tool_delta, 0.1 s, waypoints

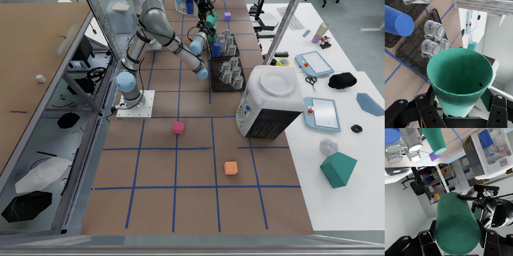R 111 692 1243, 34 0 94, -86 -39 31, 62. L 121 691 1286, 48 48 -73, 53 -82 -20, 71. Camera 1004, -2 88 48, 100 2 0

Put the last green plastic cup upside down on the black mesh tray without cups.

R500500500500501500460 L501501498500499500517
